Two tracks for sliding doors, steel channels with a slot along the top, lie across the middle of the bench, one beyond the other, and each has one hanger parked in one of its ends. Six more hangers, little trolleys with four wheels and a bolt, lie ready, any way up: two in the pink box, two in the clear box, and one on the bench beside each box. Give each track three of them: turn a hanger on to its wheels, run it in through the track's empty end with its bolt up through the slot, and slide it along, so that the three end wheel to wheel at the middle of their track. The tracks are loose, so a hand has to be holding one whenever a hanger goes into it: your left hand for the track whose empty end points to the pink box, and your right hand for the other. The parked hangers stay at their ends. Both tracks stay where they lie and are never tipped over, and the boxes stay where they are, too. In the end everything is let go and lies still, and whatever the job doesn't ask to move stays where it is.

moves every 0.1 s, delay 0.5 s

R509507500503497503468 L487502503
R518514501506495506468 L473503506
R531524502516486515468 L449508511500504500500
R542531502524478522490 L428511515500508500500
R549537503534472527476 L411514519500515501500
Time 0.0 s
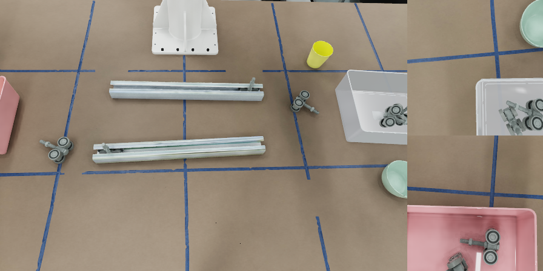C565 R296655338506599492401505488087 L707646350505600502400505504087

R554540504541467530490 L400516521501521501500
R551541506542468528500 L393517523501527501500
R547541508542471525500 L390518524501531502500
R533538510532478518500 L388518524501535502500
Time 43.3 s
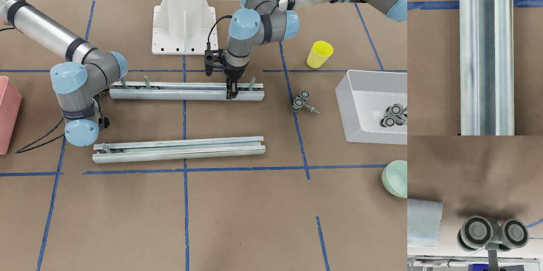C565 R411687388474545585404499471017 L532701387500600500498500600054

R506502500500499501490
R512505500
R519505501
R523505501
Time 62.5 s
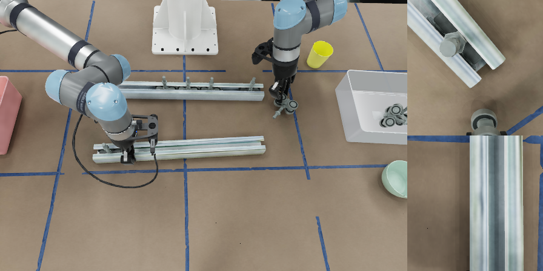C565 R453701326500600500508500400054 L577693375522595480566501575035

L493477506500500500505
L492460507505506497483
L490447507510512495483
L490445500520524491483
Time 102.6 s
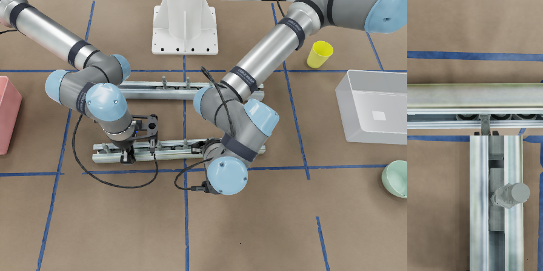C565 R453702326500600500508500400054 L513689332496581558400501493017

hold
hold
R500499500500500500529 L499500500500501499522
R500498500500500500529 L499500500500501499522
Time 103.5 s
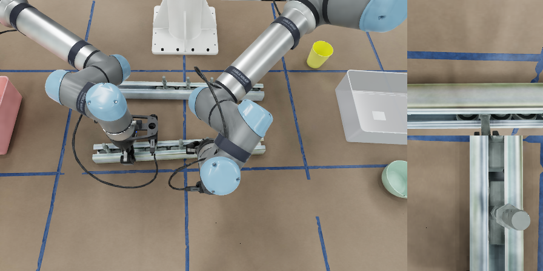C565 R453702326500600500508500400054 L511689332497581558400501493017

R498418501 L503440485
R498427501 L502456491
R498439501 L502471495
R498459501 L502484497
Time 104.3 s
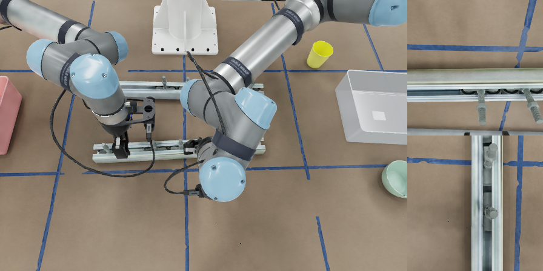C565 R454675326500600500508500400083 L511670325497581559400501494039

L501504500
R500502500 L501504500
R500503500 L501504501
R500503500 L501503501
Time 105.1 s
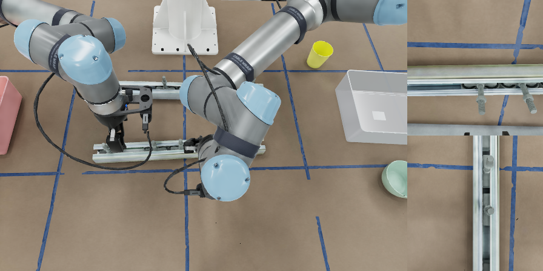C565 R453668326500600500508500400083 L511667324497581558400501494039

hold
hold
hold
hold
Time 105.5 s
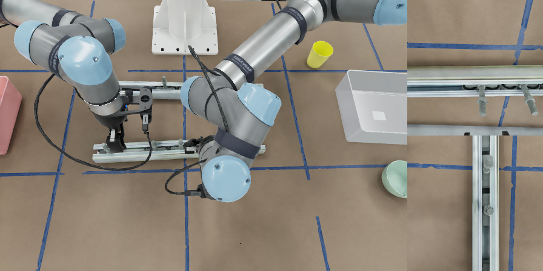C565 R453669326500600500508500400083 L511668324497581558400501493039

hold
hold
hold
hold
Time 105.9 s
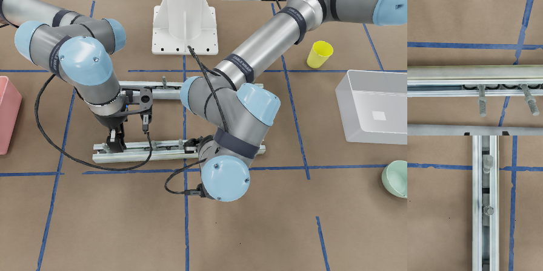C565 R453669326500600500508500400083 L511668325497581558400501493039

hold
hold
hold
hold
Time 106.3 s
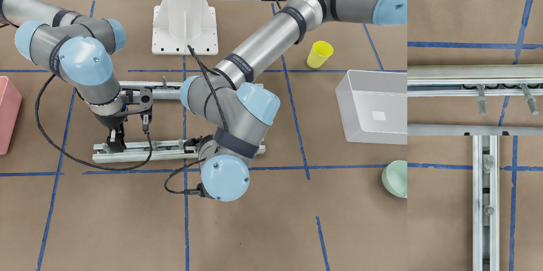C565 R453669326500600500508500400083 L511668325497581558400501493039

hold
hold
hold
hold
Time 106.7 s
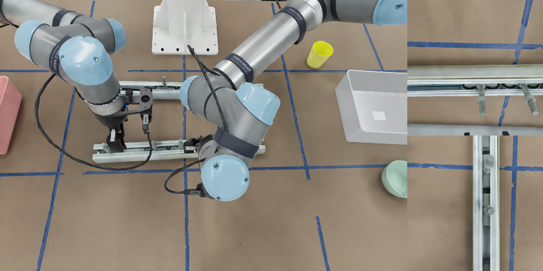C565 R453669326500600500508500400083 L511668325497581558400501493039

done
